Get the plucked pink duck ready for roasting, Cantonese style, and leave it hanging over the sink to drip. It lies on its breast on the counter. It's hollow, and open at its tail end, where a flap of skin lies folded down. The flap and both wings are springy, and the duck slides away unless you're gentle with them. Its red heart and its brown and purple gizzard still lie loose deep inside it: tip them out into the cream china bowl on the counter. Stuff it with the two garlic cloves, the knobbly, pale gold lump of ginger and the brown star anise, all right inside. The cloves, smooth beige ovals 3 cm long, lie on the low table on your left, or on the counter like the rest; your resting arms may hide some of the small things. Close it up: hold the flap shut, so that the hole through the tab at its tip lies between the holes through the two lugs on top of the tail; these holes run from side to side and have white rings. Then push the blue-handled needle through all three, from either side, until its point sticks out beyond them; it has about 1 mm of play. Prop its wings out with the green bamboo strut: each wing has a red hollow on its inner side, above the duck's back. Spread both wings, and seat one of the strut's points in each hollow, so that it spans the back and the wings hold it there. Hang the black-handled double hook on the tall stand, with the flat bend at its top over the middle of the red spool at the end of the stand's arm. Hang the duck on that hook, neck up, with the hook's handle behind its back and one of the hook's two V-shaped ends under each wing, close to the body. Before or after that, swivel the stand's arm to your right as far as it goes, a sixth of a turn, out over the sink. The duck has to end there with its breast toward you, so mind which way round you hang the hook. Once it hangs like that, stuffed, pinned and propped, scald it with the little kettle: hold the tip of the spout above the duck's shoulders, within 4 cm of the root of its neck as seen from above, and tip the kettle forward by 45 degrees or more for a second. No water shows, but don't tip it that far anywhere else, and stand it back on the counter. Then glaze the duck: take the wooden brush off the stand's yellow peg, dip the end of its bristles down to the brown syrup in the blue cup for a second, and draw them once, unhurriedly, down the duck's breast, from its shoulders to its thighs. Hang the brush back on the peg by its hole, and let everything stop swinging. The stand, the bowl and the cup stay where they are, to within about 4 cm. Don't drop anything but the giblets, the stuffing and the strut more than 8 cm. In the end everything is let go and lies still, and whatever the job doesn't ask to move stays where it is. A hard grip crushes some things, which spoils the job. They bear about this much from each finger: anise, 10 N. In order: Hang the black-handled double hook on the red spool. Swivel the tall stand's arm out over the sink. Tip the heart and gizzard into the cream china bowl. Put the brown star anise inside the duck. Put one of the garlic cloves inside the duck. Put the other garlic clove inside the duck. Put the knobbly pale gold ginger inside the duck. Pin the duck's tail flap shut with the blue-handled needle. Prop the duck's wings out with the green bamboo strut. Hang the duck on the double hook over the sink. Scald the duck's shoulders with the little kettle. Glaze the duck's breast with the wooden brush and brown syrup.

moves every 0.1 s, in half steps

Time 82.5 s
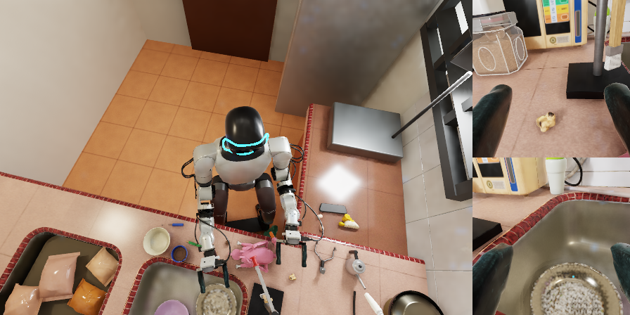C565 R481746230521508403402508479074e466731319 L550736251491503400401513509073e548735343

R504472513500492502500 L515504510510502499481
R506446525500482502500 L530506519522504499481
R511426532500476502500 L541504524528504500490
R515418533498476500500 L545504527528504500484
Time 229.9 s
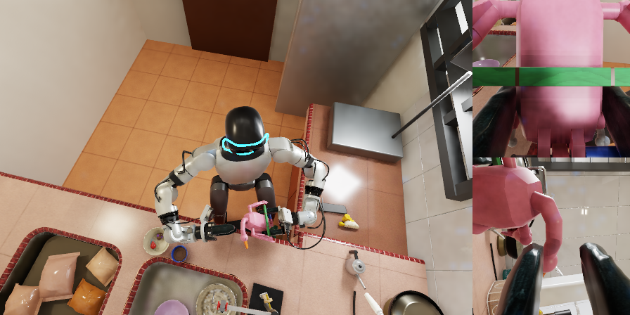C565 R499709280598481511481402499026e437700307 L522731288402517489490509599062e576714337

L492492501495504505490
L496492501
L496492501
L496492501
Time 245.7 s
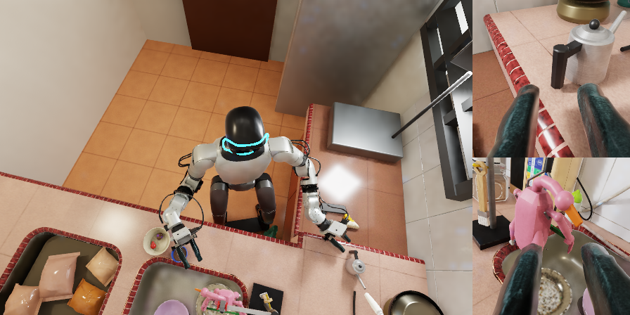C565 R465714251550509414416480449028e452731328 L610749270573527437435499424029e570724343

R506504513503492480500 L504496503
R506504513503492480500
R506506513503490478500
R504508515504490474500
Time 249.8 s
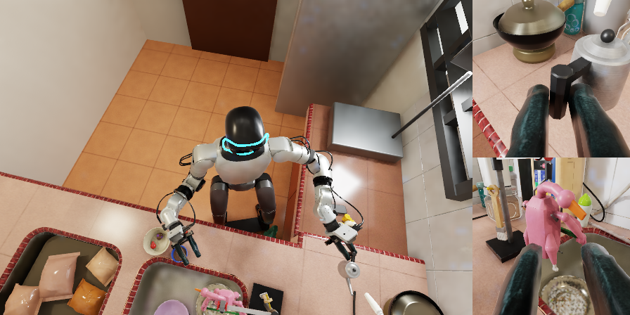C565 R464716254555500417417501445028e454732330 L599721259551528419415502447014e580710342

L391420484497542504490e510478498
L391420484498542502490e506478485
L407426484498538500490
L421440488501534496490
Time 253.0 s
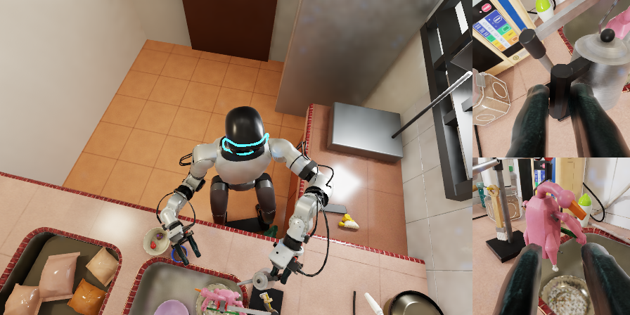C565 R464716254555500417417501445028e454732330 L530693242471555422424536554014e567679309

L499482496493500503490
L499480496493498503490
L499480494493498505490
L499484496495500505490
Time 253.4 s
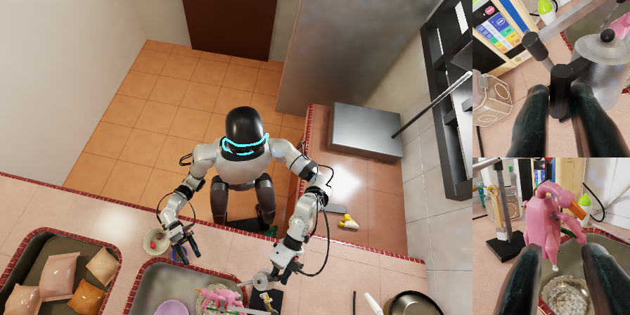C565 R464716254555500417417501445028e454732330 L530692241471554421423536553014e567679309

L498488500
L498492500
L500496498
hold
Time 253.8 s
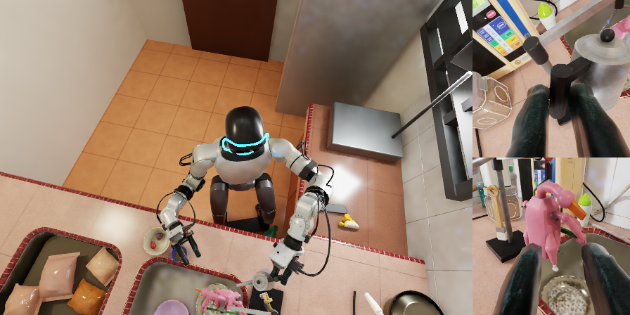C565 R464716254555500417417501445028e454732330 L530691241470553420423536553014e566679309

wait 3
L485496492500498488490
L472490484499494478490
L469492477501492468490
L481500475503488464490
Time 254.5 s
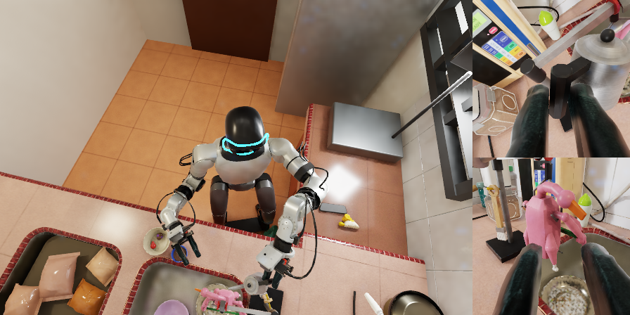C565 R464716254555500417417501445028e454732330 L523687239474553419427544552014e560675306

L499506482504490474490
L500502486506492473490
L496494487507494465490
L488486486508496457490
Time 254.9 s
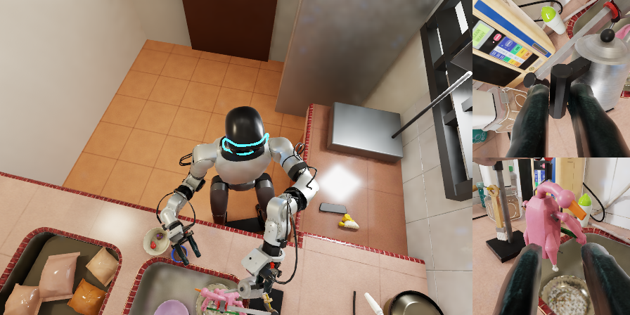C565 R464716254555500417417501445028e454732330 L517684237486558420437557553014e549668304

L496490483510494457490
L515498484508490471490
L526504486504490484490
L532506491501490494490
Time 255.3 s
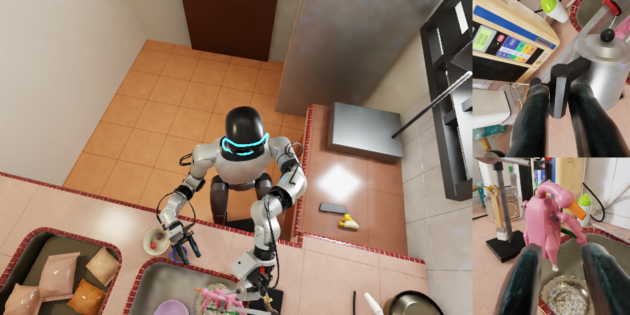C565 R464716254555500417417501445028e454732330 L516682235495563422445563555014e539663305

L519504495499494496490
L517504496501494496490
L517506496501494496490
L517506496501494496490
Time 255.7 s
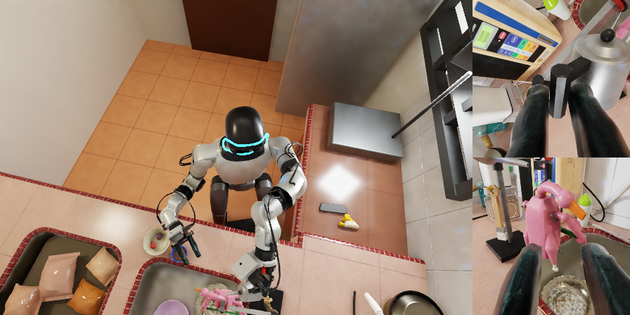C565 R464716254555500417417501445028e454732330 L517683235496562422445564554014e539663305

L510504499
L508504499
L502504500
L500502500
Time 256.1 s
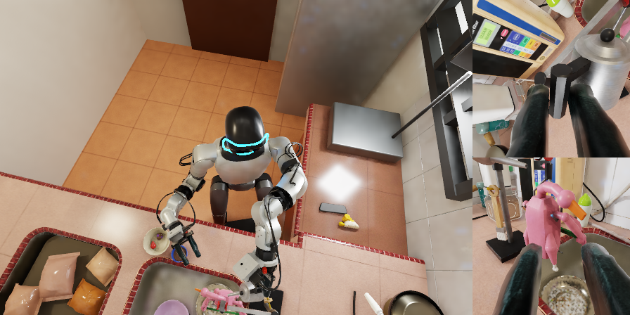C565 R464716254555500417417501445028e454732330 L518683235498562422445565553014e540663305

hold
L512512504498500516490
L523522507495498532490
L520524517494502544490
L507514523489506545490
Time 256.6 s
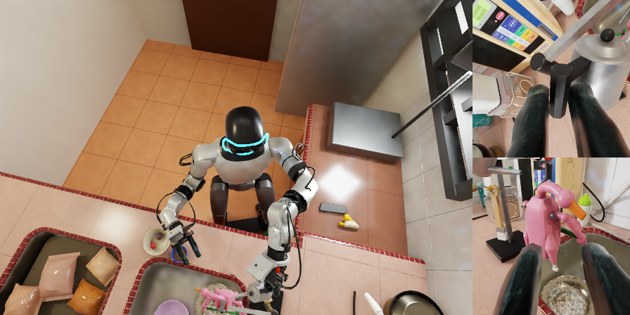C565 R464716254555500417417501445028e454732330 L525689235492561421433555549014e552670304

L512502530485506546490
L521494535485506546490
L531488539481498544490
L535486538480492541490
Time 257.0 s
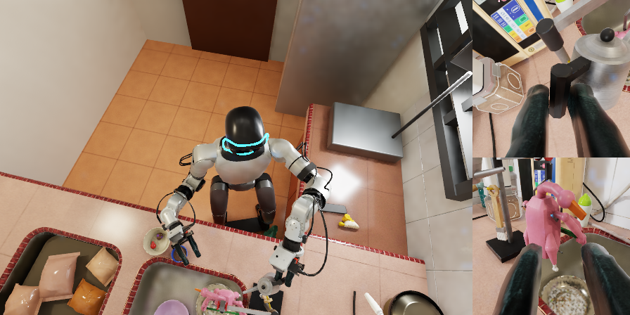C565 R464716254555500417417501445028e454732330 L535695240483553417419540542014e566682309

L539486536478484537490
L548484531477478533490
L550484530477476531490
L554484530479474531490
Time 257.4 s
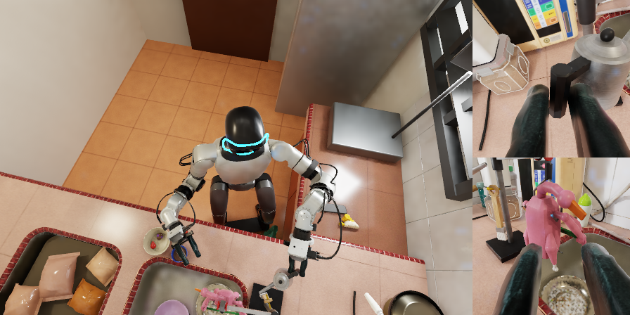C565 R464716254555500417417501445028e454732330 L547698246490544411407528524014e575692317

L556484529479472531490
L559486527477472531490
L534480517481482521490
L536482515481482517490
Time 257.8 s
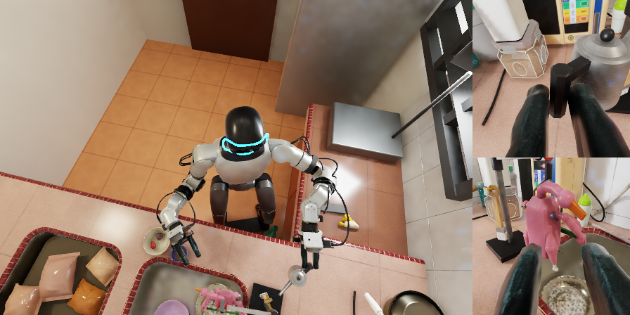C565 R464716254555500417417501445028e454732330 L557701249501538407402518506014e579699325

L546490519483478520490
L544496517487480516490
R523496511509496491500 L546490515484480514490
R543490523519494483500 L554496516482476513490
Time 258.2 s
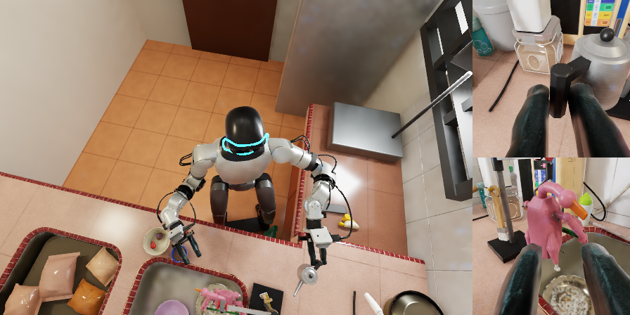C565 R464716254555500417417503445028e454732330 L565703252510534406401509493014e580702331

R549490523519492483500 L554500516484476512490
R551490524521492483500 L553494514484476510490
R555488526523492479500 L557502513485474508490
R555488526521492481500 L557508513487474506490
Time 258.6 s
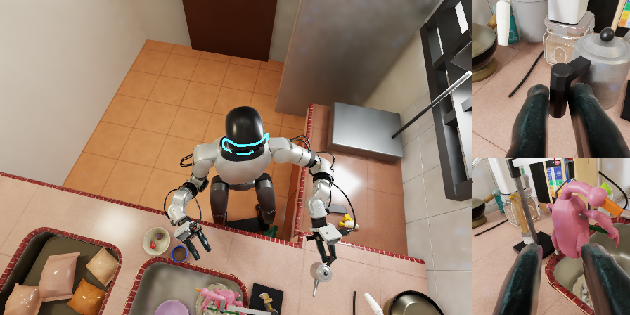C565 R473714258558504419420519444028e457733330 L576708255524532408403504476014e580707337

R562490521521490483500 L561510511487474504490
R570494517522490485500 L565512512488472502490
R575494513522490487500 L565518512490472502490
R579504500518490499500 L563516511490472501490
